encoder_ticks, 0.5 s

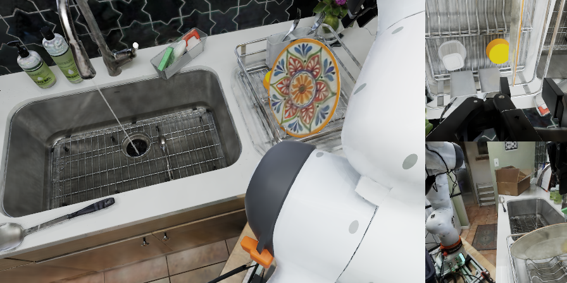R joints -31 11 -63 -78 29 84 -48, 134 -574 358, 32 -1 -95, 65 73 21, 39. Camera 136 -2 748, 25 -40 -88, -86 -51 -2
1693,2171,1335,1156,2381,3001,1505,39

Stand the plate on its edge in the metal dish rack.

1695,2175,1330,1159,2383,3000,1505,39
